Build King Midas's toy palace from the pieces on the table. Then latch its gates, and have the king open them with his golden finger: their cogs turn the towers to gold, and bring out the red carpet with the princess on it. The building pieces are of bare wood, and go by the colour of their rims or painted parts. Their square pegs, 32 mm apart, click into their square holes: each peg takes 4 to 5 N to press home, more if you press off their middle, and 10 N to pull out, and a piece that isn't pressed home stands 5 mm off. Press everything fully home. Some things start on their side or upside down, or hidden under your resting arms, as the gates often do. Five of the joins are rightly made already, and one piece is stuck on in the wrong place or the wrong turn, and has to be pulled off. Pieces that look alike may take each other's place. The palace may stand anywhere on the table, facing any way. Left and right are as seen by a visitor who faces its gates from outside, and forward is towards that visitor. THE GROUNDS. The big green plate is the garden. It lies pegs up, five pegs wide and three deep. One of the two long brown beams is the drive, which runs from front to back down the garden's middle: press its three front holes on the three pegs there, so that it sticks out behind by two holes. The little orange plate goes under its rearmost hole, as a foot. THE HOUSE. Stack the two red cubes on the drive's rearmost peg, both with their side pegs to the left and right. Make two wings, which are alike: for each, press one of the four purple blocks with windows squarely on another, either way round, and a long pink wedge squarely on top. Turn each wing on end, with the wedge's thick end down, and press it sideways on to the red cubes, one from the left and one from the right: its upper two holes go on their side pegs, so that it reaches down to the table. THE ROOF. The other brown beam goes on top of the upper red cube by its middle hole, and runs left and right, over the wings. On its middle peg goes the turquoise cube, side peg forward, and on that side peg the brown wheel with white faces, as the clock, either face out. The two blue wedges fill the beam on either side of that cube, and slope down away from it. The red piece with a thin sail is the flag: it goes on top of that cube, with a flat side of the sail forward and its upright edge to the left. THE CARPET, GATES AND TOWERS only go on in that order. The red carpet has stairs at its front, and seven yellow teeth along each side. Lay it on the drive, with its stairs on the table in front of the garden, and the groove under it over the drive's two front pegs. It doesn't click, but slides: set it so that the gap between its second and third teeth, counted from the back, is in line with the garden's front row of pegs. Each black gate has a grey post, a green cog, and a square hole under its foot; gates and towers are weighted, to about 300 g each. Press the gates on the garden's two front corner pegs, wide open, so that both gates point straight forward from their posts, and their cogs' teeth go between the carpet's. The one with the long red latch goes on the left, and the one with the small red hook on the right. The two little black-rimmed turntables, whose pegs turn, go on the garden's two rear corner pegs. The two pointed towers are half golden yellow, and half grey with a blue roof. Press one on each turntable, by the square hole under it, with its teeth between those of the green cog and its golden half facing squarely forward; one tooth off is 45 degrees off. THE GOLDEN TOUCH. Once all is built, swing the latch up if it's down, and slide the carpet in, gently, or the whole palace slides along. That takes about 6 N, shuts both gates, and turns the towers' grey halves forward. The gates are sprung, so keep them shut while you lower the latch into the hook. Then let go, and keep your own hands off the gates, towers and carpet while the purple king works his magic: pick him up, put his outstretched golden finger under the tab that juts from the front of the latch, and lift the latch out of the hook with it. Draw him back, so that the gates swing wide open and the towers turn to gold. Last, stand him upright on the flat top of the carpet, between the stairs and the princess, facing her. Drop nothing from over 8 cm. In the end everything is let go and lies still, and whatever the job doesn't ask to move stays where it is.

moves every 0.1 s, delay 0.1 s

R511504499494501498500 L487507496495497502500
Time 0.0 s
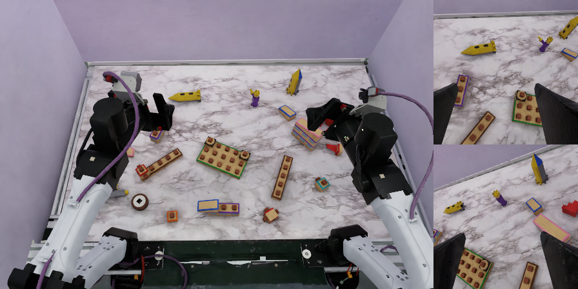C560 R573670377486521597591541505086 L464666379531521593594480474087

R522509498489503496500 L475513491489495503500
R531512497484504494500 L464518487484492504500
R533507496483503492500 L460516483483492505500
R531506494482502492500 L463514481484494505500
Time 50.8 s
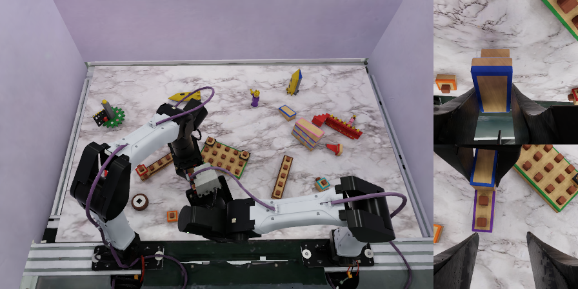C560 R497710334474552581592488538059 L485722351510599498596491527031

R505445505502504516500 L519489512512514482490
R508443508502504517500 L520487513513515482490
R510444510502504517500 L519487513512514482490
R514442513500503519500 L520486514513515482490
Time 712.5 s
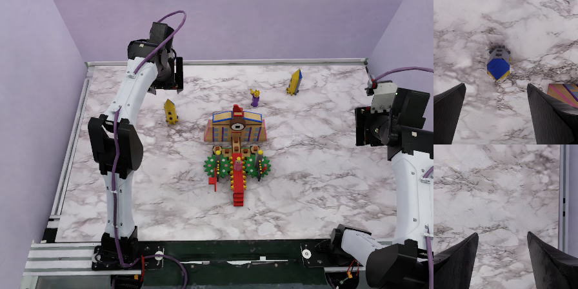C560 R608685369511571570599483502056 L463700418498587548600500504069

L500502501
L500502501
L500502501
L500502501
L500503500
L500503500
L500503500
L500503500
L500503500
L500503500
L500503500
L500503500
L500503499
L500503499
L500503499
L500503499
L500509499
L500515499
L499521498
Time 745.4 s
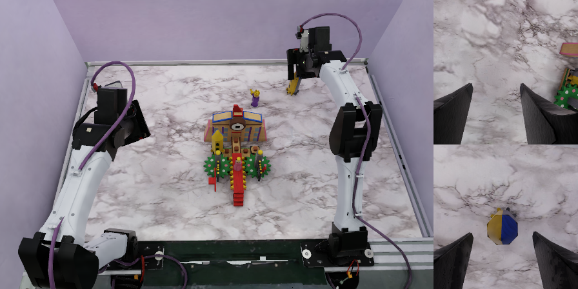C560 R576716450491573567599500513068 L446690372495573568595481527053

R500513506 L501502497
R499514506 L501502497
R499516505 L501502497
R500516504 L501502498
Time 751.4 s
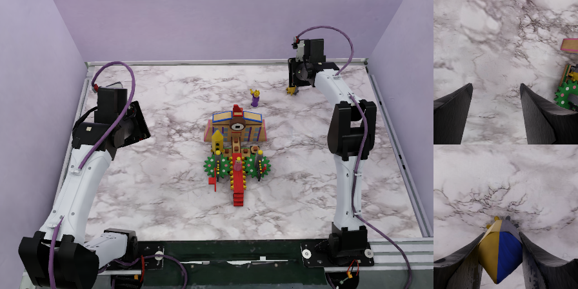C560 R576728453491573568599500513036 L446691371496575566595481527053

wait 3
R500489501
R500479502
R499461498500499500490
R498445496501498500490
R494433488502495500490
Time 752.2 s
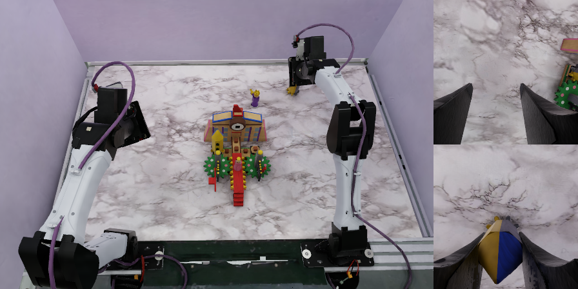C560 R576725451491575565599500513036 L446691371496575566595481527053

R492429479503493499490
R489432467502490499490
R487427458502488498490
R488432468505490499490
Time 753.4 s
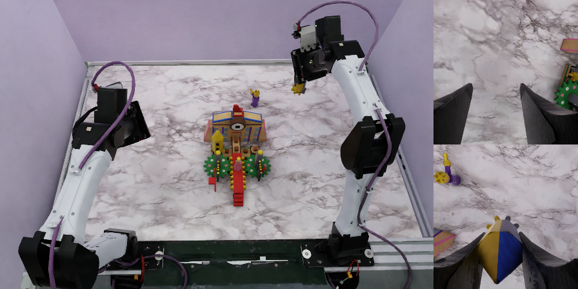C560 R570694425479580557593499537036 L446691371496575566595481527053

R486468456503484500490
R483469455503482500490
R484472458503483500490
R481476456503479501490
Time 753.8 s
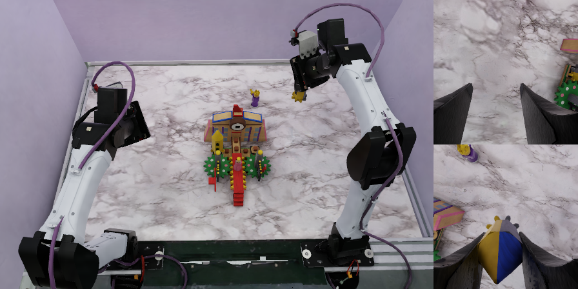C560 R567689413473581552588499548036 L446691371496575566595481527053

R478480455503476501490
R483484464502480501490
R480485462502478502490
R478486460503476503490
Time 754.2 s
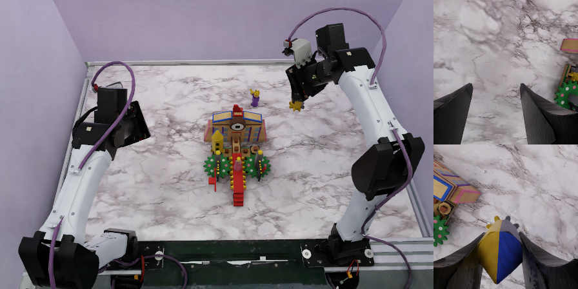C560 R562686403464582545577499563036 L446691371496575566595481527053

R476487452502473503490
R474486446502471504490
R474484446503470505490
R475487445503469506490
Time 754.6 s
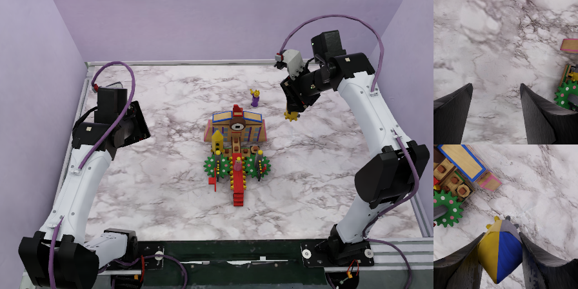C560 R556686392455583534561501579036 L446691371496575566595481527053

R475491450503469507490
R473496455503469508490
R469502469503469509490
R465508479502469510490
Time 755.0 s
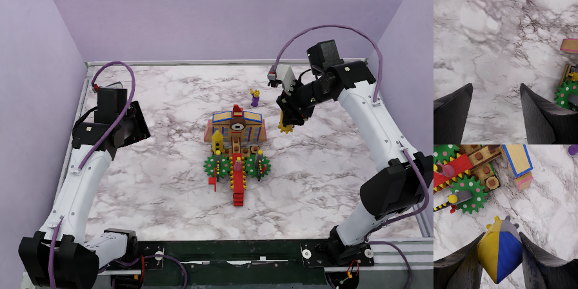C560 R550686380445581521538501593036 L446691371496575566595481527053

R463515492502472511490
R462525501501474511490
R467526505500479510490
R473526506502484510490
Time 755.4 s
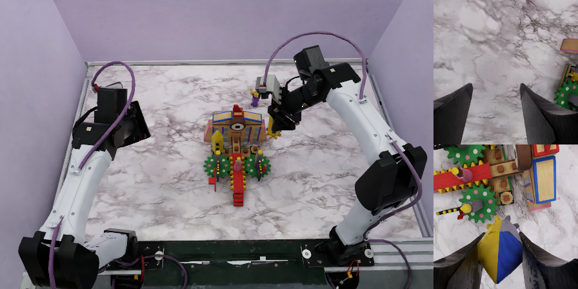C560 R541691379437577507514503599036 L446691371496575566595481527053

R478522503502487509490
R481519500502490509490
R483513499502492508490
R486513497501494508490
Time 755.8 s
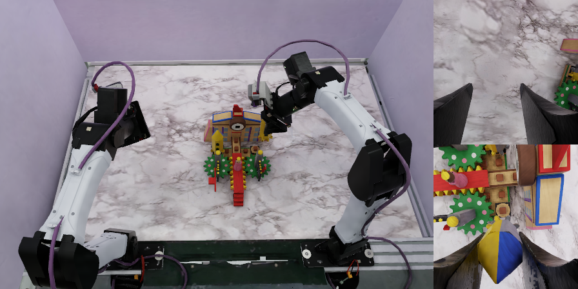C560 R537700381435576501504502600036 L446691371496575566595481527053

R488511495501495507490
R489510495500496507490
R490508495500496506490
R490505495500496506490
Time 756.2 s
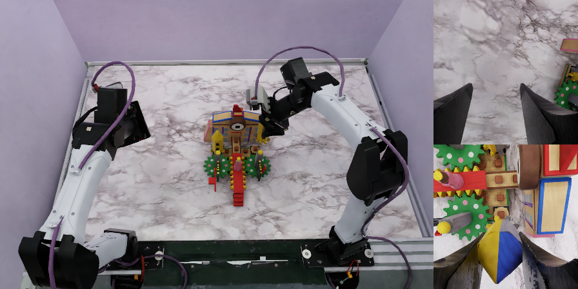C560 R536704382434575501503502600036 L446691371496575566595481527053

R491505494500496506490
R491507492499497506490
R492508491499497506490
R492506492499497506490
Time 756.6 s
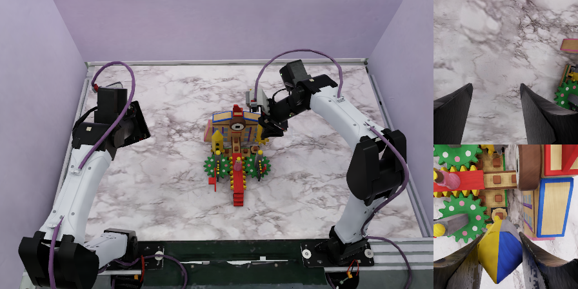C560 R536707382434575501502501600036 L446691371496575566595481527053

R491501493499497506490
R491497494500497506490
R491497493499497506490
R492497493499497506490
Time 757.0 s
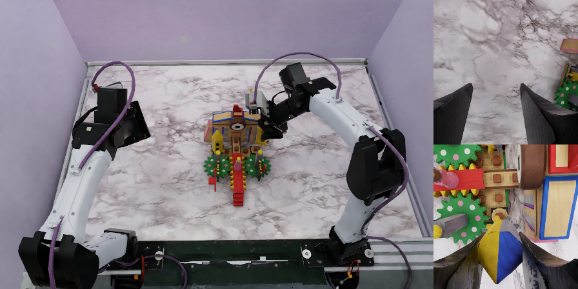C560 R536708382434575501502501600036 L446691371496575566595481527053

R492497492499497506490
R492497492499497506490
R492497492499497506490
R492497492498497506490
R492497491498497506490
R493497492499497505490
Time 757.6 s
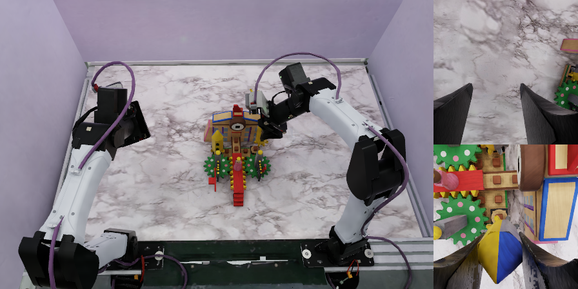C560 R536708382433574501502501600036 L446691371496575566595481527053

R494497493499498504490
R494497493499498504490
R494496494499498504490
R494496494499498504490
R495496494499498504490
R495496494499498504490
R495496494499498504490
R495496494499498504490
R495496494499498504490
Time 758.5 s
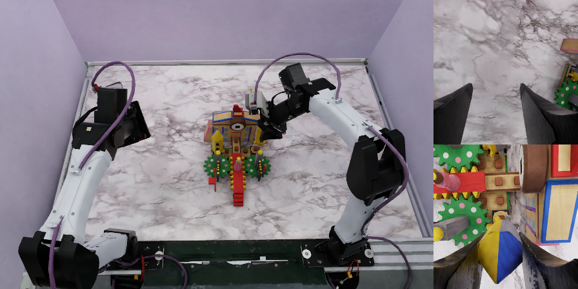C560 R535709381432574500501501600036 L446691371496575566595481527053

R495497495500498504490
R497497496
R498497498
R498495499
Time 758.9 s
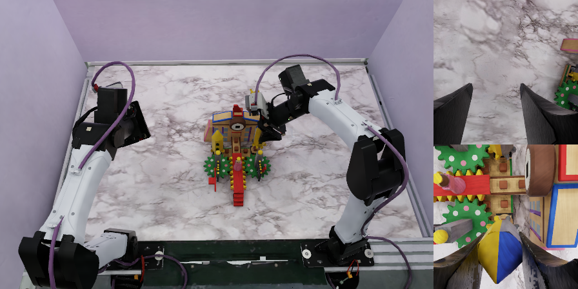C560 R535709380431572498500503600036 L446691371496575566595481527053

R498494500
R499495500
R499495499
R498498500
R498501500
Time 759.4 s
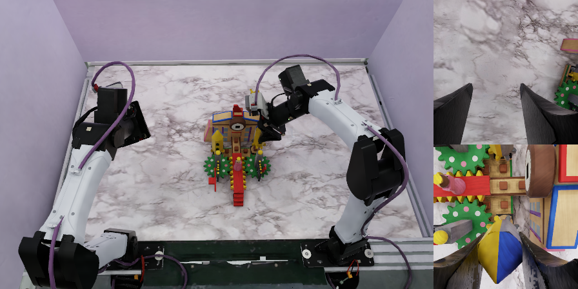C560 R534709380430572498499503600036 L446691371496575566595481527053

R497504500
R496506500503500501490
R496506501503500501490
R496506502503500501490
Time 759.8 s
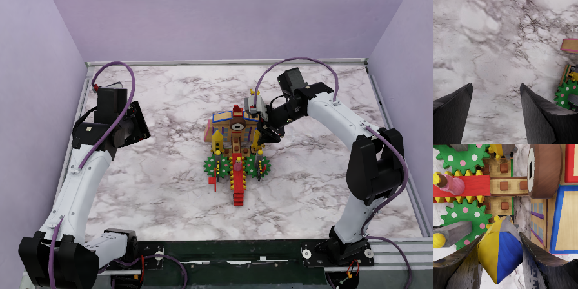C560 R534712379430572497499503600036 L446691371496575566595481527053

R497501503503500501490
R498501504504500501490
R499502503504500501490
R499504502503501501490
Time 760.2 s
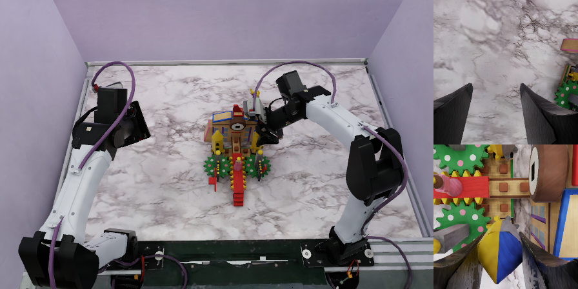C560 R533714380430571498498501600036 L446691371496575566595481527053

R499504502504501501490
R499500503504501501490
R499496503504500501490
R499493503503501501490
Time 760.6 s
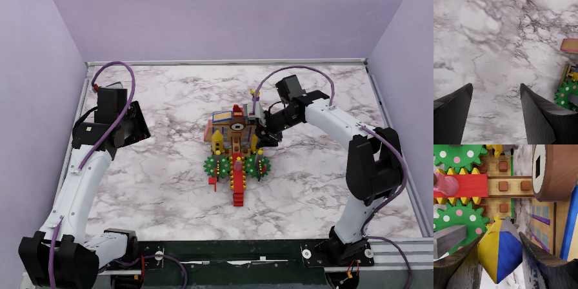C560 R533717380430571499498500600036 L446691371496575566595481527053

R499493502
R499493502
R500493501
R500493501
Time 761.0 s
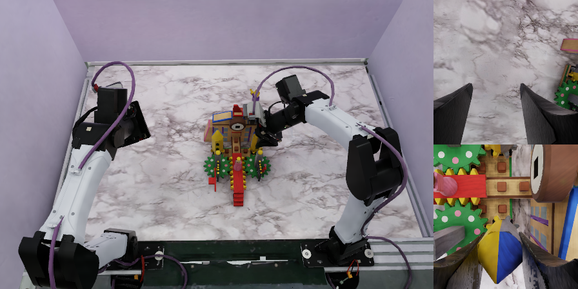C560 R533717380429571499498499600036 L446691371496575566595481527053

R500493501
R500493501
R500493501
R500493501
R500493501
R500493501
R500493501
R500493501
R500495501
R500497501
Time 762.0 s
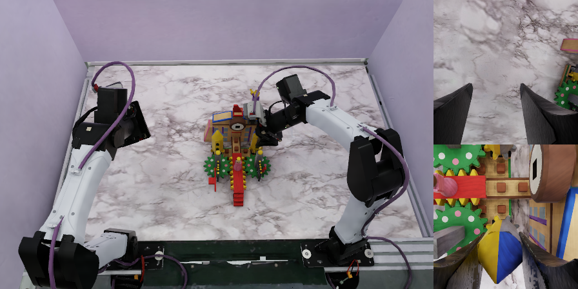C560 R533716380429570500498498600036 L446691371496575566595481527053

hold
hold
hold
hold
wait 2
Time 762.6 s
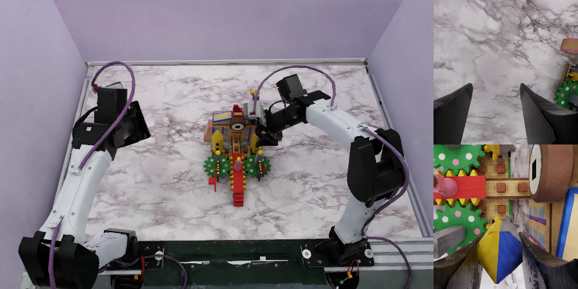C560 R533716380429570500499498600036 L446691371496575566595481527053

hold
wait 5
R500502500
R500503500499500499490
R500505500
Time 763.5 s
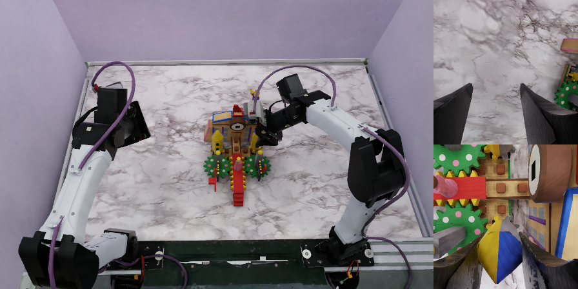C560 R533715380429570501499498600036 L446691371496575566595481527053

R501506500
R501508500497500499490
R501511500497500499490
R501513500496500498490
R502515500496500498490
R502517500495500498490
R502519499494500498490
R506526495494501495490
R511532492493501492490
R516538488491502489490
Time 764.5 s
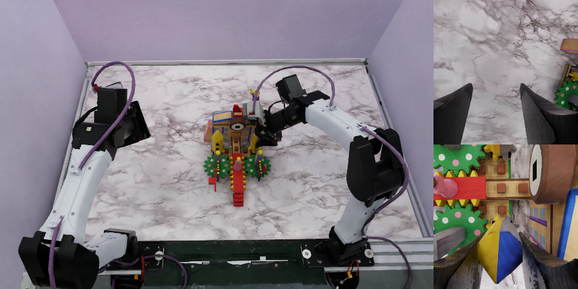C560 R533717380429571500499499600036 L446691371496575566595481527053

R519542485489502487490
R523547481487503485490
R527552478485503482490
R526549479485503483490
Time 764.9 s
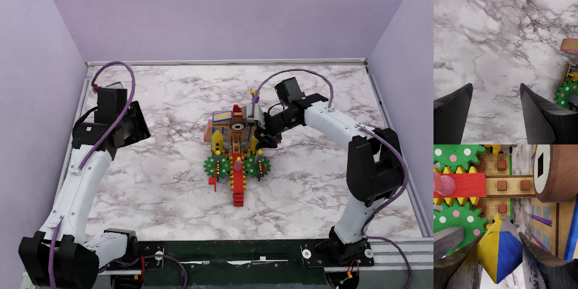C560 R533719380430572501499498600036 L446691371496575566595481527053

R526546479485503484490
R525545479485503484490
R525545479485503484490
R519535485488502488490
R513524490491502492490
R507514495494501496490
R501504501498500499490
R500499501498500500490
R500494502498500501490
R500494501
R500495501
R500498501
R500500502
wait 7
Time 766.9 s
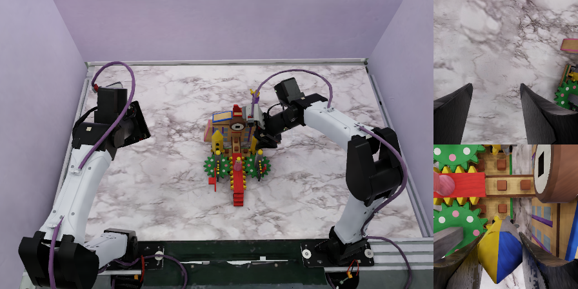C560 R533719380430572500499499600036 L446691371496575566595481527053

hold
hold
hold
hold
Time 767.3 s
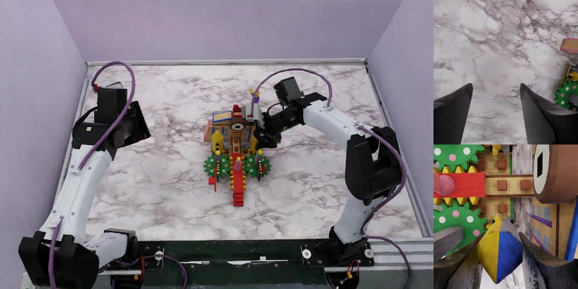C560 R533719380431572500499499600036 L446691371496575566595481527053

R499500500500500501514 L512503498498501500472
R499500500500500501510 L524506495496502499472
R499496500500500501509 L537509491493503499480
R502497501 L543512487491502499500
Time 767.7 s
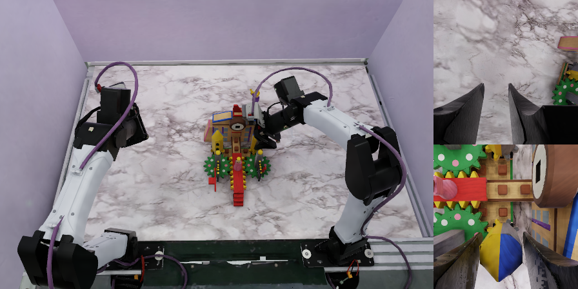C560 R531718380428569499498499600046 L450691370499575566595481524026

R506498501500501496500 L541513485490500500500
R509499500499502494500 L538509483492499502500
R510500499498502494500 L536505482494498503500
R511500499498502493500 L535504480494498504500
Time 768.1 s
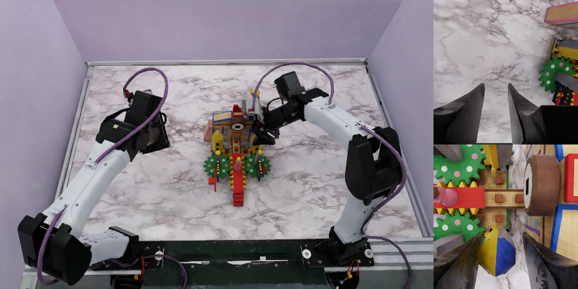C560 R530713381426567499497498600046 L465696365504581559597482519026

R511504498499502493500 L523502485496496503500
R512504498499502493500 L522503483496496504500
R513505498498502493500 L523503480497497505500
R513502498498502493500 L529504476497499507500
